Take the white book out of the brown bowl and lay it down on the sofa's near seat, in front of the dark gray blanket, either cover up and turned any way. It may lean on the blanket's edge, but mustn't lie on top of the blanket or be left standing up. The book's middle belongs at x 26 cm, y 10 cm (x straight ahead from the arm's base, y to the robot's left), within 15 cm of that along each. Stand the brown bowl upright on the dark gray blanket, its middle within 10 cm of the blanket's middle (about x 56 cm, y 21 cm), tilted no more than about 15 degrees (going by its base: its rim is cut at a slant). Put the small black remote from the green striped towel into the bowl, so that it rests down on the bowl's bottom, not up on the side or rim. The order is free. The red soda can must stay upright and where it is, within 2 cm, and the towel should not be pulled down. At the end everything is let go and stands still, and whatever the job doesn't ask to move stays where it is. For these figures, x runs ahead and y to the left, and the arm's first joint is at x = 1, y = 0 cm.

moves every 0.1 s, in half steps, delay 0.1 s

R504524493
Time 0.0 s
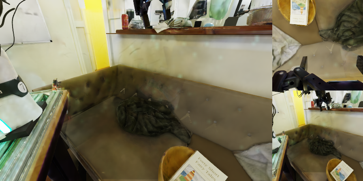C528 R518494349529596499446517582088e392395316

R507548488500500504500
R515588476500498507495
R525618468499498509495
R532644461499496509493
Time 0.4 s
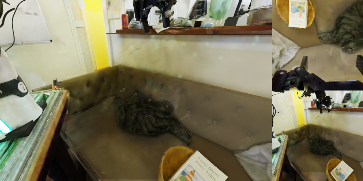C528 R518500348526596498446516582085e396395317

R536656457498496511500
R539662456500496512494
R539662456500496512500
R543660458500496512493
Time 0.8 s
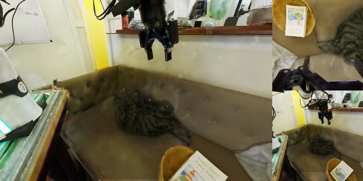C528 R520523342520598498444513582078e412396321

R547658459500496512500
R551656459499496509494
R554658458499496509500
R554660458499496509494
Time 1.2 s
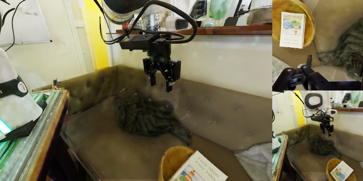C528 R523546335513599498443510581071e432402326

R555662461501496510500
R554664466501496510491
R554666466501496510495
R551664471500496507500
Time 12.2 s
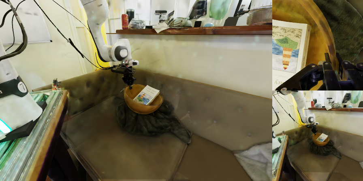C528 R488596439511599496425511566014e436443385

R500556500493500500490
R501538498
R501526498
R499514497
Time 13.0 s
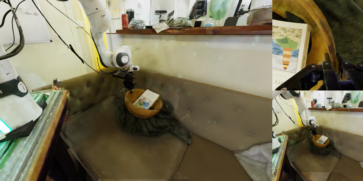C528 R489605440511599494426512566014e437451388

R496510491
R496510491
R496508491
R498508492
R498508492
R498506492
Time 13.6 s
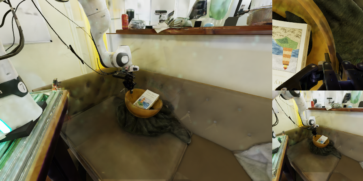C528 R489605440511599494425513565014e436451388

R498506492
R497506489
R497506489
R497506489
R497506489499500502532
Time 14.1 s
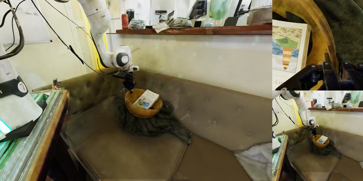C528 R489605440511599493425513565014e436452388

R497506489499500502532
R498506492499500502531
R496502502502500501522
R493496512503500502513
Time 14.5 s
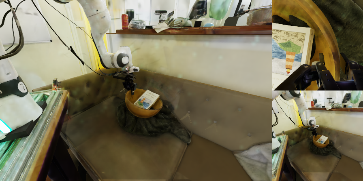C528 R489607437511599491425514565037e436452388

R495492516
R495490516
R496490514
R498492511
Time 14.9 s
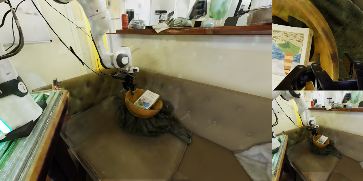C528 R488607438510599491425514565045e436452389

R501494506
R502496501
hold
hold
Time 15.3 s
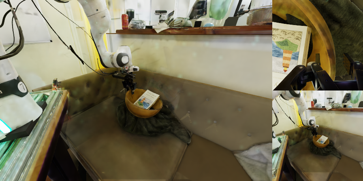C528 R488606439510599492425513565045e437452388

R497480501
R493458503
R491418504
R487384499500498500500
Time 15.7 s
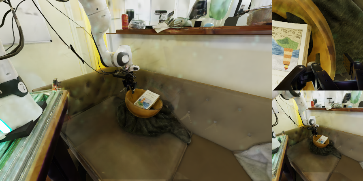C528 R489604441510599493426512566045e437450387

R506380464510492506508
R527390430521486511508
R550428397531482515513
R570460376539480517507
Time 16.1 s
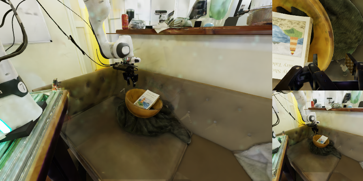C528 R492589440508600501424506564054e440439379

R579486370543478518513
R576498378546478517508
R573502390547478515513
R573504402549478516508
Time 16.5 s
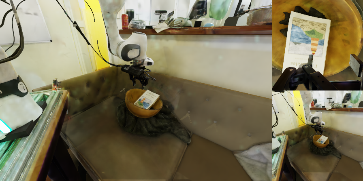C528 R505585421498598521418486556069e459434354

R576516413550480515518
R573528421550478517513
R562558454546480517510
R555586487543482515500
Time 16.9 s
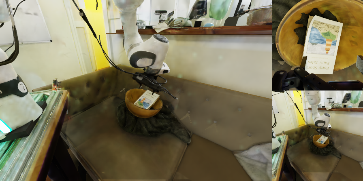C528 R517583403488590541415469543088e472440324

R531602529530488512500
R508612559519492507500
R493602568511494505500
R488586565505494503500
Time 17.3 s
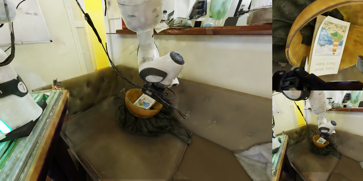C528 R523594402482583553415459534088e478455312

R496562545
R502544523
R506534506
R504530498
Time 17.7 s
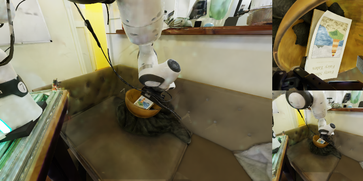C528 R522599409480581555416457532088e480463316

R499530497
R495530497
R494528499
R494522501
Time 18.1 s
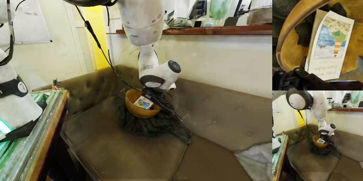C528 R522601408480581555415457532088e480464316

R499512502
hold
R503496499
R502494497
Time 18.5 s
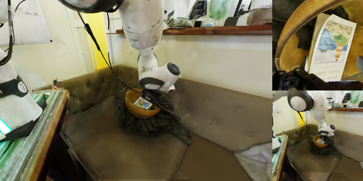C528 R522604409480582554415458531088e480466317

R499494497
R498496496
R497496498
R497496498
R497496498
R497496498
R497496498
R497510505
R495524511
R494548525
R492570535
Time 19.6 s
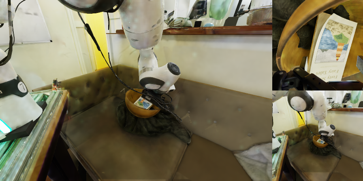C528 R522604409480582554415458531088e480467318

R493584545
R496590552
R499584551
R504576547
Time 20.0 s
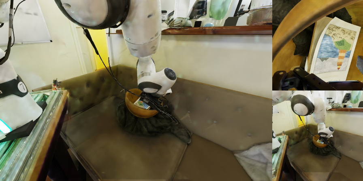C528 R518612414478581553415457530088e481473322

R506564539503502499500
R509556531
R510546525503502502500
R506540520504500505500
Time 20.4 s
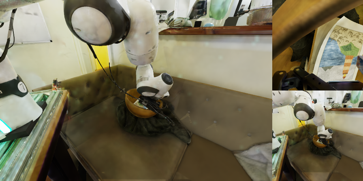C528 R518619418478581554415457530088e480481326

R504530517
R503522514
R504516512
R502514513
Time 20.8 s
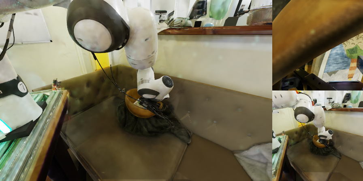C528 R518622419477581554416455530088e480484327

R502512513
R500510512
R499508509
R500504504
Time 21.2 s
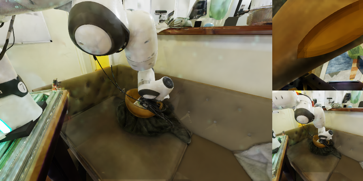C528 R518623420476580555416455530088e480486328

hold
hold
hold
hold
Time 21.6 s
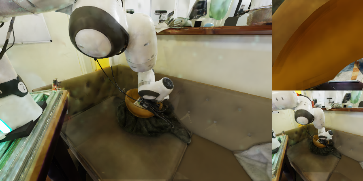C528 R518624421476580555416454530088e480487328

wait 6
R492498502501498503500
R487500506503496507500
R483484501506496509500
R483468497508496510500
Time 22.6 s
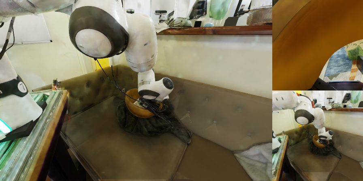C528 R517624421474579555417453528088e480487328

R480442487509496512494
R471420482510494514494
R460396477513492517460
R448380477513488520460
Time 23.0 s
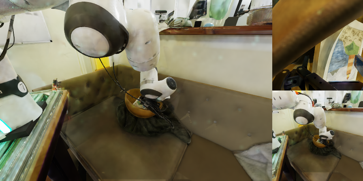C528 R516618420469575558419448525081e480485324

R452406482508490517460e504426460
R457438490505494510460e501444479
R463432503503496507460
R465414514501498506460
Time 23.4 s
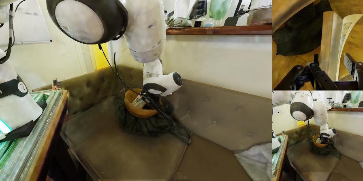C528 R514606417462571560421442519045e481477317

R468382520500500504460
R473356521500500504470
R478340517498502503479
R480334513497504505481
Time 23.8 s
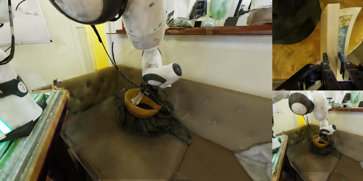C528 R512593421461569561421441516019e480467316

R482332510495506504481
R481336507494506506481
R481382500494506506490
R482428496494506506490
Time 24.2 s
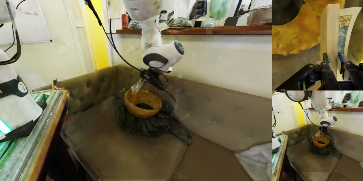C528 R511570424461569561420441515019e477453315

R484466492495506504490
R485486493499506506490
R490490496499508506490
R496490500500508504490
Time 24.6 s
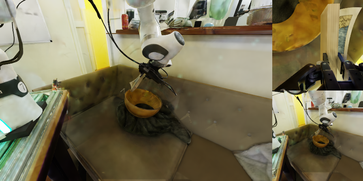C528 R509565424460570559421441516019e475447314

R500488500500506504490
R502488501
R501490503
R501494503
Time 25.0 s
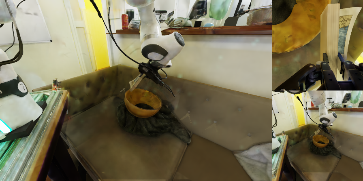C528 R509564423460569560423439518019e475446314

R499496502
hold
hold
hold
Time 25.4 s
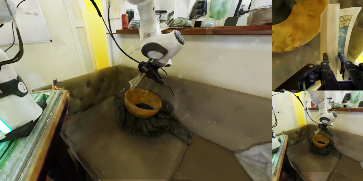C528 R509563423460569560423440519019e474444314

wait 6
R490490496492504495490
R480476490484508492490
R461454476469514485490
R445432463457520478490
R428424446446522473490
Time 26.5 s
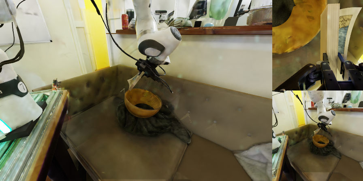C528 R507561423464573558423442525019e471439315

R416424431438524471490
R406436416432526469490
R405450403430528468490
R407462395431528467490
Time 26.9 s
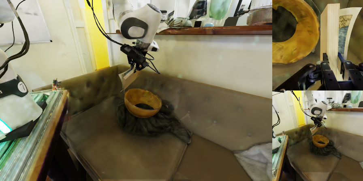C528 R493552418475589539423458547019e455418325

R409470392432526465490
R411476393434524466490
R410480395436524467490
R411490400436524470490
